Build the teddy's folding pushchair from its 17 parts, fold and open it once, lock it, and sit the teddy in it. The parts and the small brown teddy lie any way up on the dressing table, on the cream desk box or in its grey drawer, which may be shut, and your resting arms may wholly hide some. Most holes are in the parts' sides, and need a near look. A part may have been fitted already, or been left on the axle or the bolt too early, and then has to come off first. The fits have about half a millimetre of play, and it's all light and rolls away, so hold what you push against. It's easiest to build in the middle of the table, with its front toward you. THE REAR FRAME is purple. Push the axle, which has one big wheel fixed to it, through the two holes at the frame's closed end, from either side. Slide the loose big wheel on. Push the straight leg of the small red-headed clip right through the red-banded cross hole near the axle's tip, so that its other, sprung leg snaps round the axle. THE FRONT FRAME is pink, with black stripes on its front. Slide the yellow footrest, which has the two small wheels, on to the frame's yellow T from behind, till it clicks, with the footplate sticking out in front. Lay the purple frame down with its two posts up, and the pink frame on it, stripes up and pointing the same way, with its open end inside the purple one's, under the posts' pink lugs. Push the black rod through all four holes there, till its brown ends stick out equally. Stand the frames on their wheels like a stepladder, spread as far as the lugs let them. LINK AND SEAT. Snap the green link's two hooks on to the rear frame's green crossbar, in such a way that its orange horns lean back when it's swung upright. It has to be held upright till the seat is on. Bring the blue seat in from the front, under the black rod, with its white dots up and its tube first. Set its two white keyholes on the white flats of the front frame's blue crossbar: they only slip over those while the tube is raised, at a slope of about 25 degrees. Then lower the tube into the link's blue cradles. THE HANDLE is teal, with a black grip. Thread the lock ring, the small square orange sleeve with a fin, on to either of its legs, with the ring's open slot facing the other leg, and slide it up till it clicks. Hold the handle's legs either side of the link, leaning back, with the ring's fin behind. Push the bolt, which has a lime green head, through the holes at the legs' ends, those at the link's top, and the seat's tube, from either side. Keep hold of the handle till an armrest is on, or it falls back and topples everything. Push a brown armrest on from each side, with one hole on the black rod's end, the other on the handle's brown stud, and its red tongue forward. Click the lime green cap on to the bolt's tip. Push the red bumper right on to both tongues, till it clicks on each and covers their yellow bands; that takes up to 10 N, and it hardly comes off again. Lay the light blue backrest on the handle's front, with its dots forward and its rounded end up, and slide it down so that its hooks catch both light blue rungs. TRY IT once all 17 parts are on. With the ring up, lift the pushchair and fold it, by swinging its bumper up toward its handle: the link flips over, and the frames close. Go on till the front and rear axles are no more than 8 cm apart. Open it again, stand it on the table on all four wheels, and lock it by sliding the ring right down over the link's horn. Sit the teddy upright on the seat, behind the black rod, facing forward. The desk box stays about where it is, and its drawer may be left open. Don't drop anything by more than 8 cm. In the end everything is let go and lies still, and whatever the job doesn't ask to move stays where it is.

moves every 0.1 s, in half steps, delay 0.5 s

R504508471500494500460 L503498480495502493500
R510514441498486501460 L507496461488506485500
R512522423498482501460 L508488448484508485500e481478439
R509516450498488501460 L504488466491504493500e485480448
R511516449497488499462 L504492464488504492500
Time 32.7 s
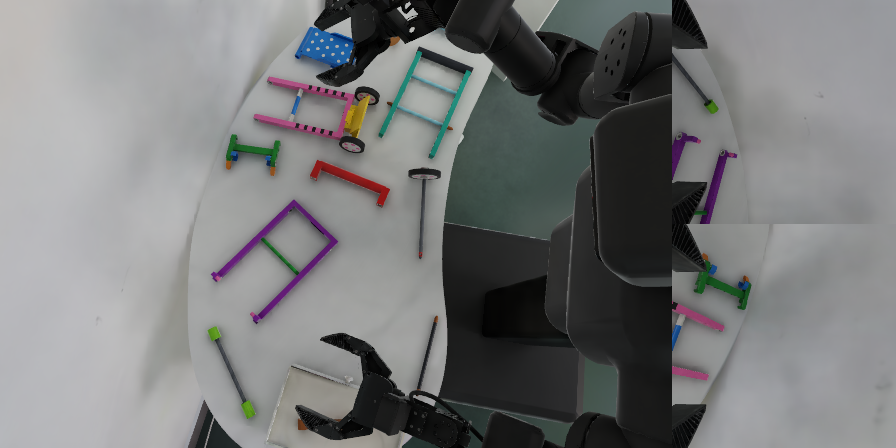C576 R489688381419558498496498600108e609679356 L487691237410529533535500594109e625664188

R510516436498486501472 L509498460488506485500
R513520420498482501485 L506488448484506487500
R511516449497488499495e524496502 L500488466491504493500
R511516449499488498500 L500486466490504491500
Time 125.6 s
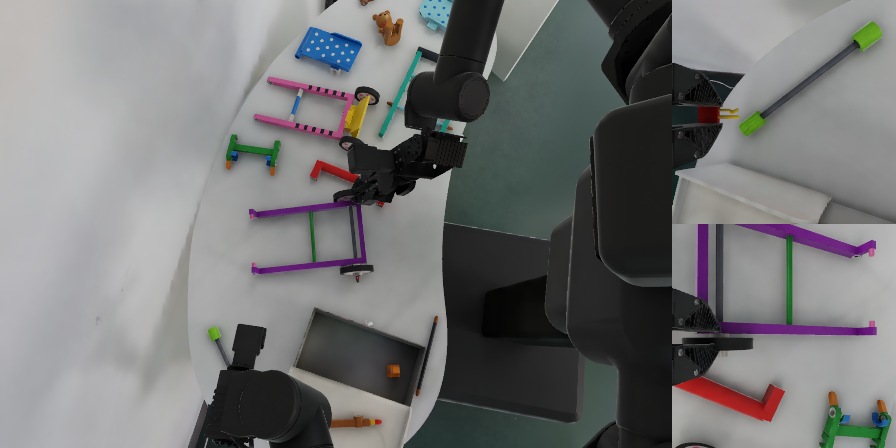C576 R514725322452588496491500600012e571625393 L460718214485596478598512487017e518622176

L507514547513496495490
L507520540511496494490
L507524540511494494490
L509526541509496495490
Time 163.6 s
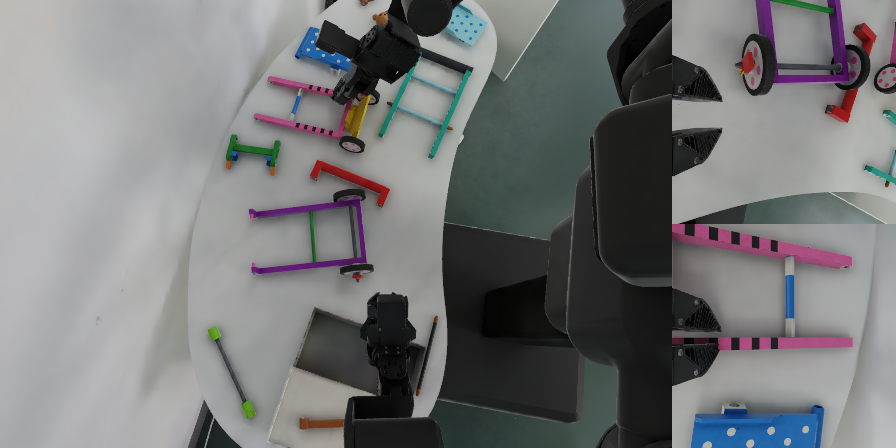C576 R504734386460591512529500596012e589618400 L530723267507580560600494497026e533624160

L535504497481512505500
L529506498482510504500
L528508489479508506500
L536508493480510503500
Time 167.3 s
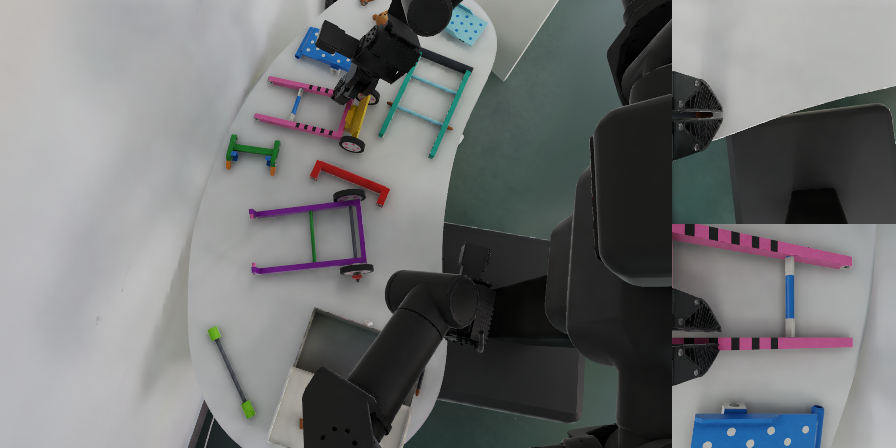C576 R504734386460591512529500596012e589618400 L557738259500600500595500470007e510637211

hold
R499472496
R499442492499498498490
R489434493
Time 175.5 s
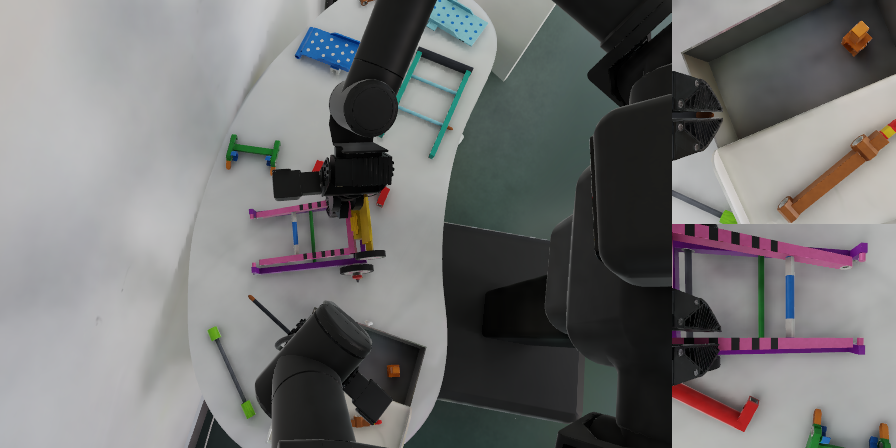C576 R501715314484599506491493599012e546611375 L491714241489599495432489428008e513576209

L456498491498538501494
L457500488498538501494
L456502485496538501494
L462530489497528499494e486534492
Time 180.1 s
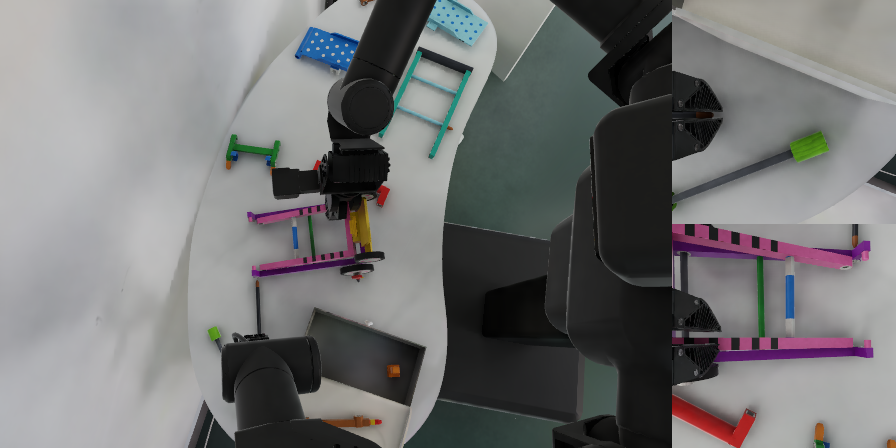C576 R501719313485599499490500600012e546613376 L465737237487599500401487492008e505601210

R504508505
R505506507
R504506505
R504506505
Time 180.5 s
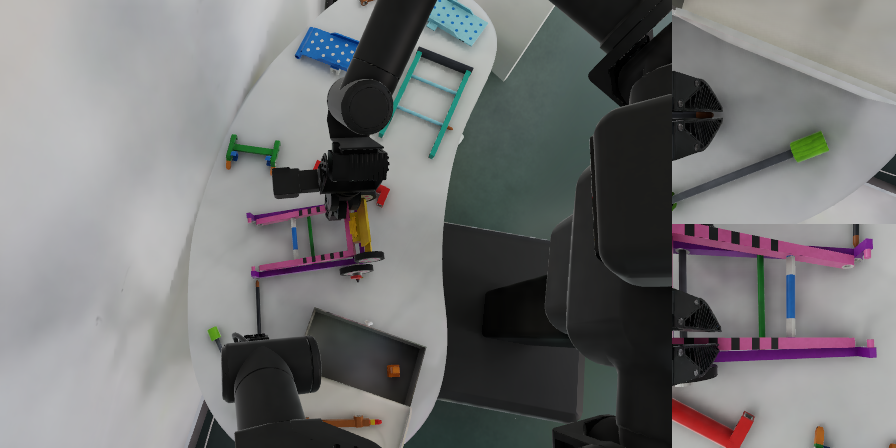C576 R501721313485599498490501600012e547614376 L465737237487599500401487492008e505601210

R504506505
R501504504
hold
hold
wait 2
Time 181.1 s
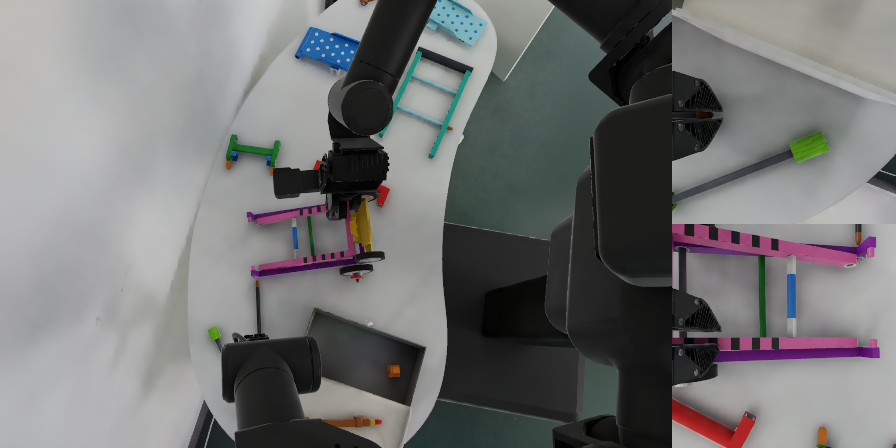C576 R501722314485599498490500600012e547614376 L465737237487599500401487492008e505601210

L500502506
L500502513501496502494
L500502513
L500502506
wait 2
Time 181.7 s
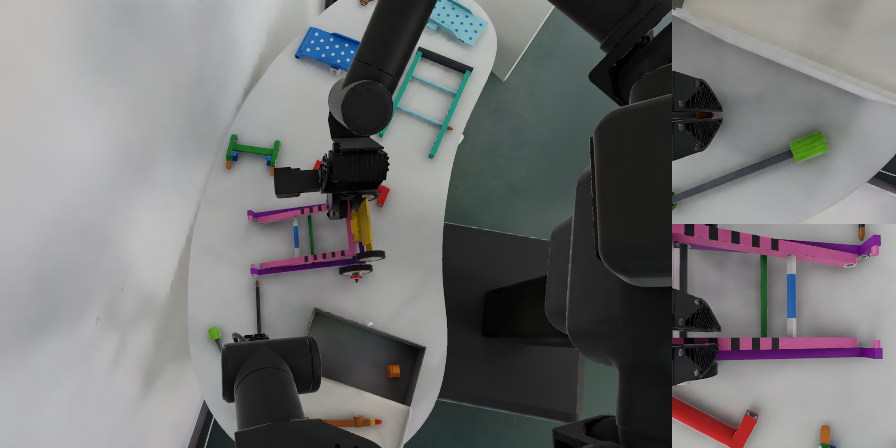C576 R501722314486599499491500600012e547615376 L465737237487599500401487492008e505602210

hold
L500500506
L500500513
L500500511
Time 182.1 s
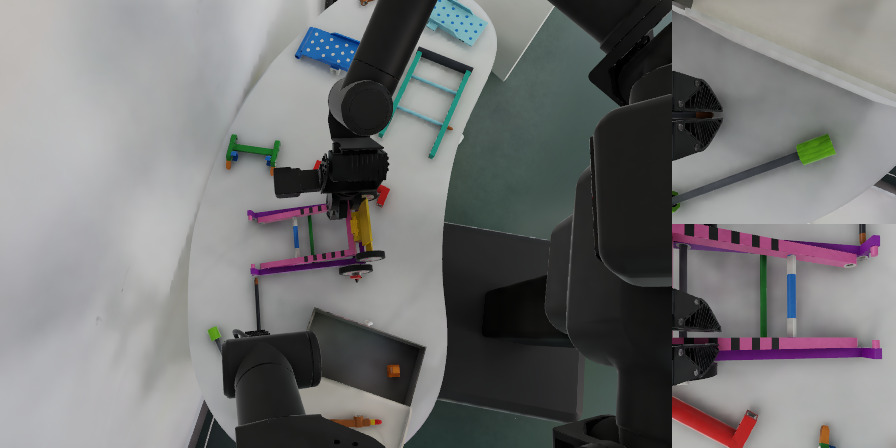C576 R501722314486599498491500600012e547615376 L465737239486599500401486490008e505602211

L498500511
L499500513
L500500513
L500500506e499510492
Le500508489
hold
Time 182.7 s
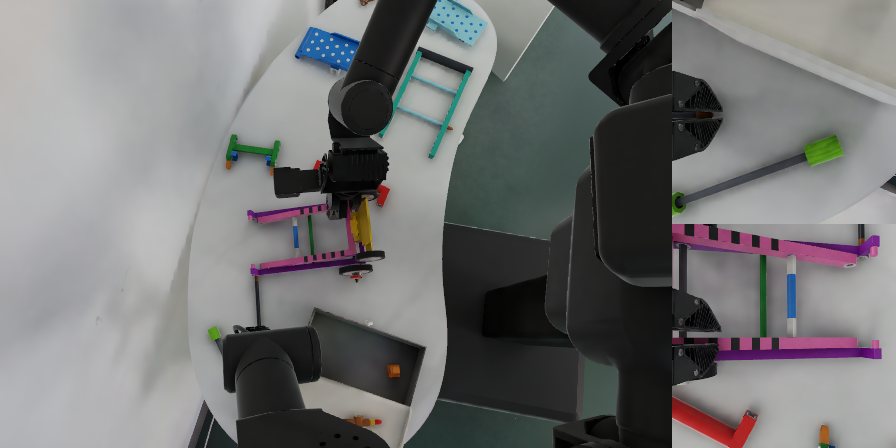C576 R501722314485599498491500600012e547615376 L465737240486599500402486490008e505603212

hold
hold
R492500501499500498490
R485502499500500496490
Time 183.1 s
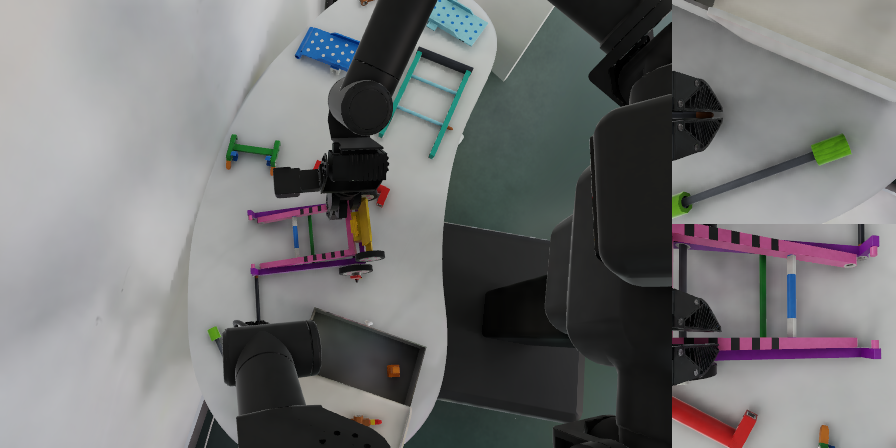C576 R501722314485599498491500600012e547615376 L464737242486599499402486490008e505603212

R480502499
R489500498
R491500499501500497490
R489502500
R483502500499500496490
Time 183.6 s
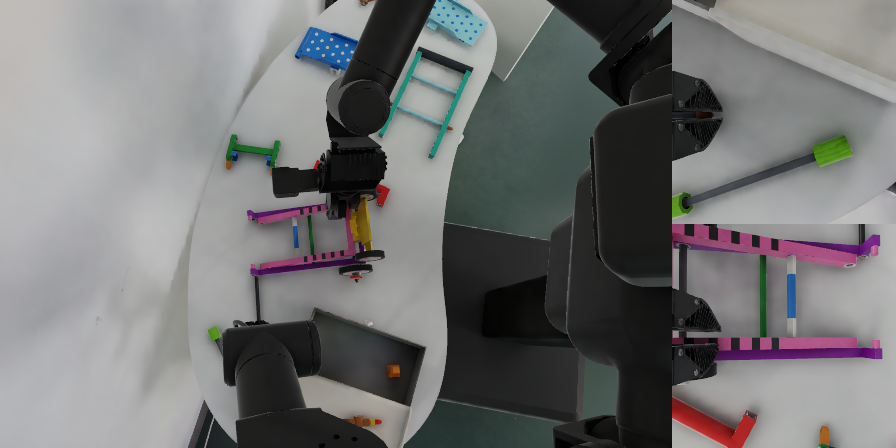C576 R501722314487599498491501600012e546615375 L465737242486599500401486490008e505604212

R489502500
R492502501
R499502498
hold
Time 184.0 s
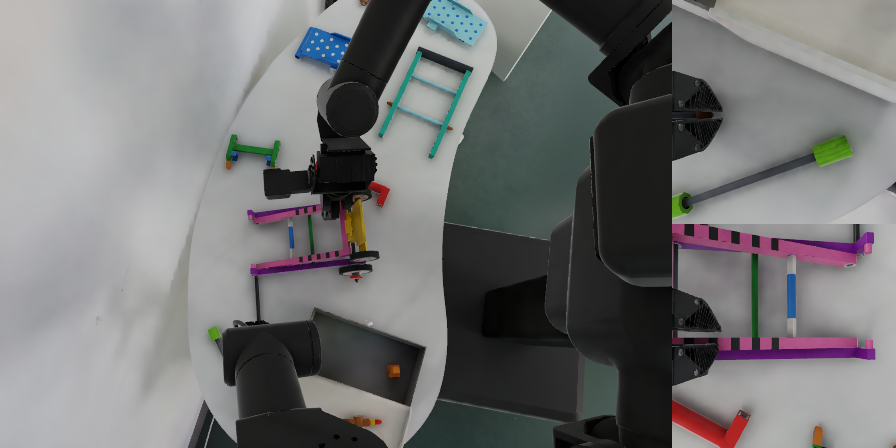C576 R498723314488599499491500600012e544614373 L465737242486599500401486490008e505604212

hold
hold
L500500504
L498500511
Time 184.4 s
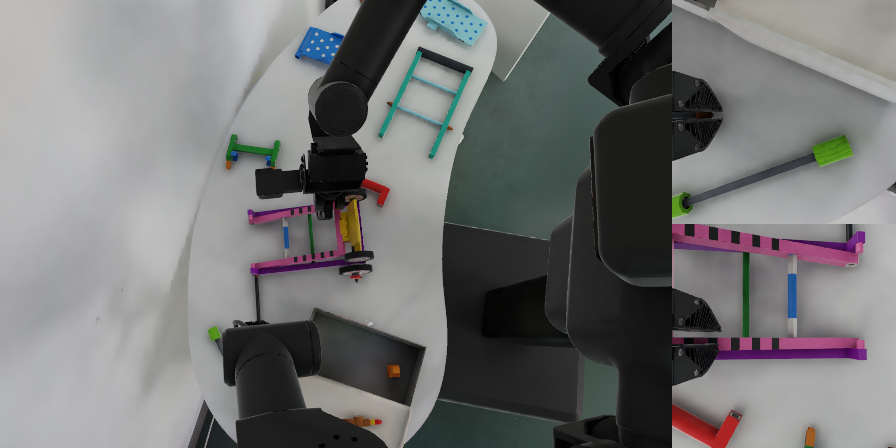C576 R496723314490599498491501600012e543614371 L465737242486599500402486490008e505604212

L497500516
L498500518
L500500511
L500500513
L501500515e499514498
L500500513e500514494
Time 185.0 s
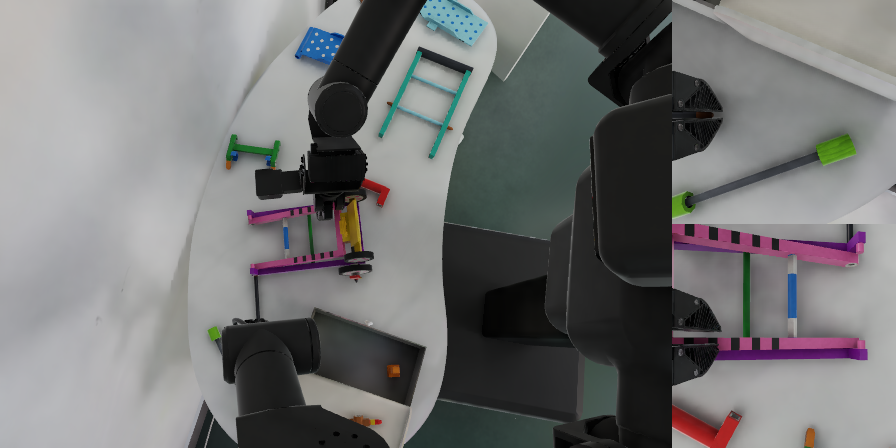C576 R496723314490599498491501600012e543614371 L464737243486599500402486490008e505604212

L503502507
L501502504
hold
hold
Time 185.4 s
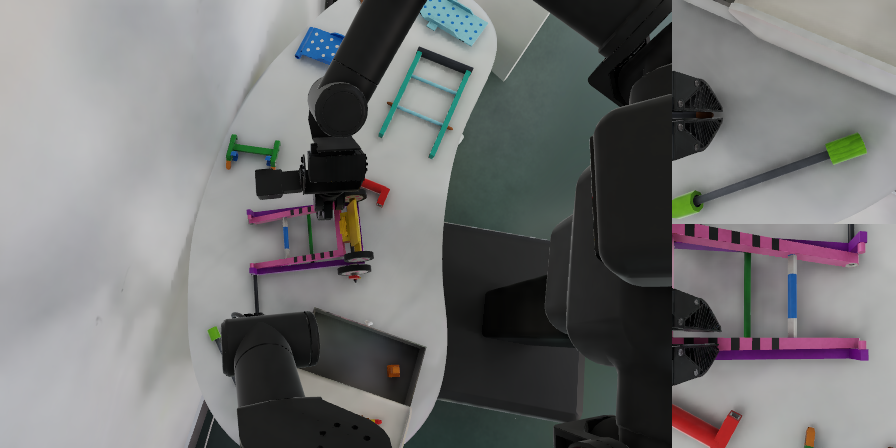C576 R496723314490599498491501600012e543614371 L464737245486599499402486490008e505604214

L499500509
L497500514
L496500534
L494500547
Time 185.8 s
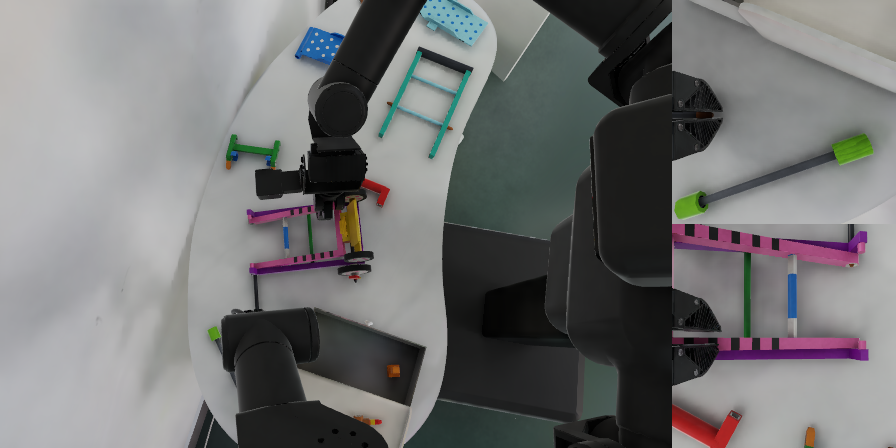C576 R496723314490599498491501600012e543614371 L464737246486599500402486490008e505606213

L494500558
L494500552
L495500543e500524517
L496500523e500522500
L500502522
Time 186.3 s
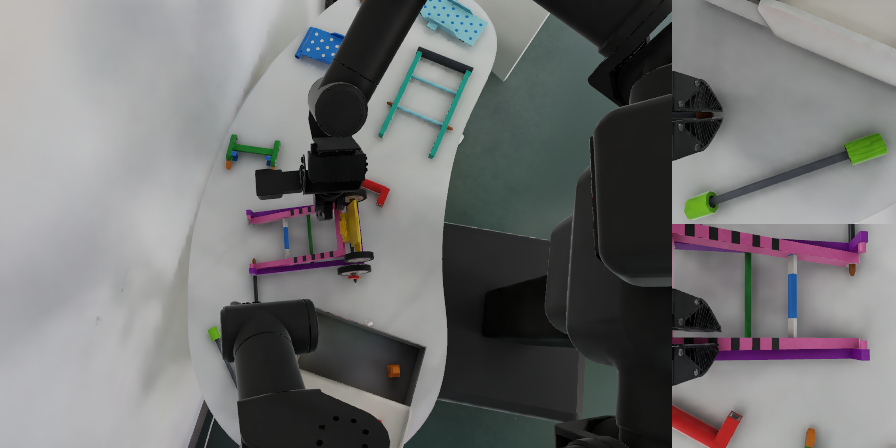C576 R496723314490599498491501600012e543614371 L463737251486599499401486490008e505607216

L500500522
L498500522
L498500518
L497500516e500518500
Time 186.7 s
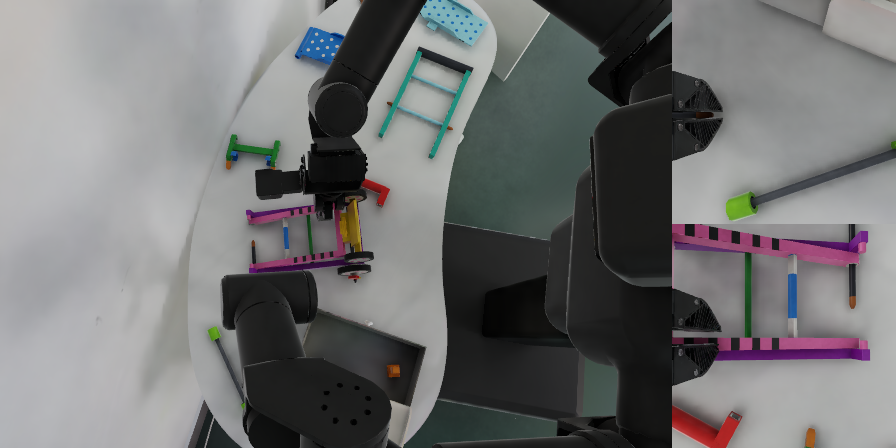C576 R496723314490599498491501600012e543614371 L462737260486599499401486491007e505610222

L497500516e501520497
L501502519
L499500515
L499500509
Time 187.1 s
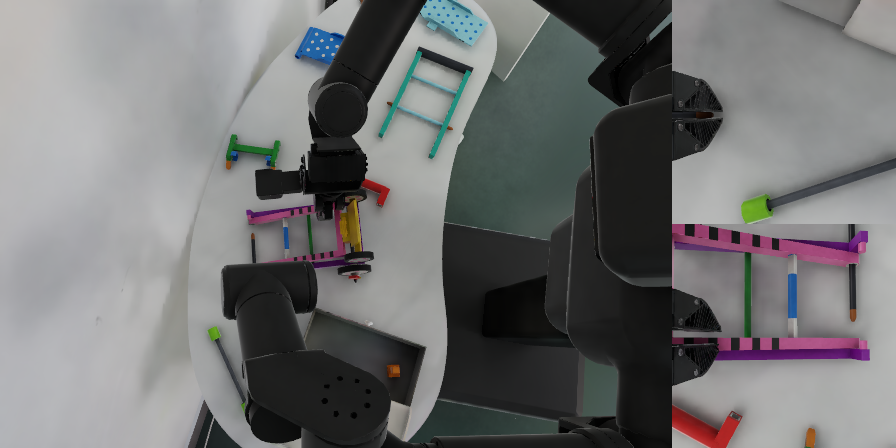C576 R496723314490599498491501600012e543614371 L462737263486599500401486490008e505612224

hold
hold
hold
hold
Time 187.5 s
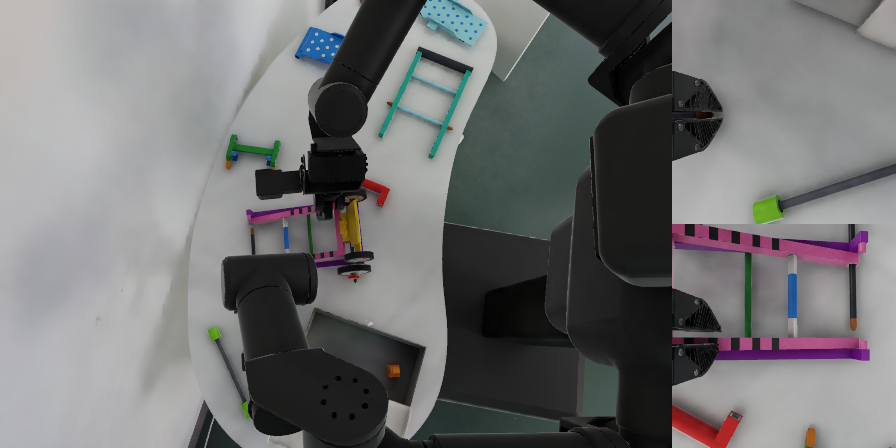C576 R496723314490599498491501600012e543614371 L462737266486599500401486490008e505615225

L499500503498502501494
L497500510
L497500516
L497500516e502520506
L498500518e503522503
L500502522
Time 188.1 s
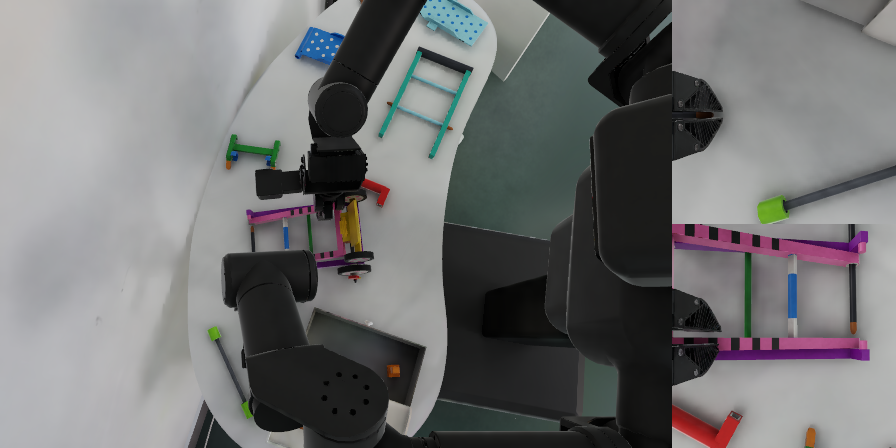C576 R496723314490599498491501600012e543614371 L461737267486599500401486490008e505615226

L499500520
L498500522
L498500522
L498500518e503518507
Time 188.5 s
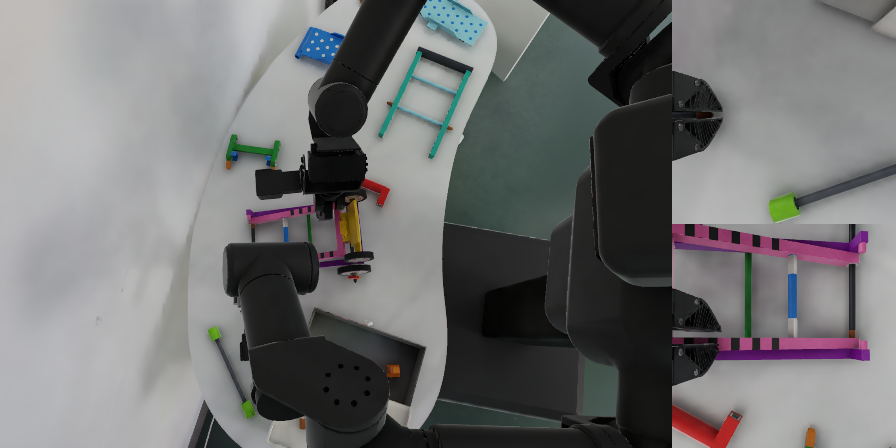C576 R496723314490599498491501600012e543614371 L461737270485599498401485491008e506617228

L499500513e503520503
L500502517
L498500518
L498500518
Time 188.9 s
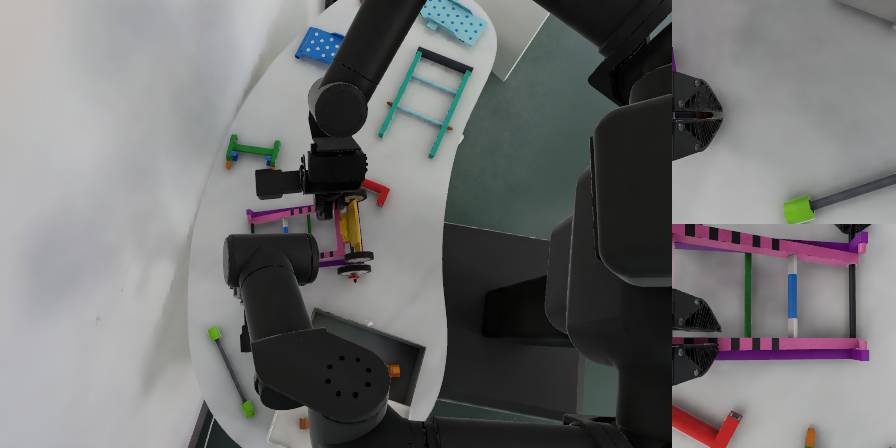C576 R496723314490599498491501600012e543614371 L461737274486599499401486491008e506619230

L498500511
L500500504
L500500504e500512496
L500500504e500512496
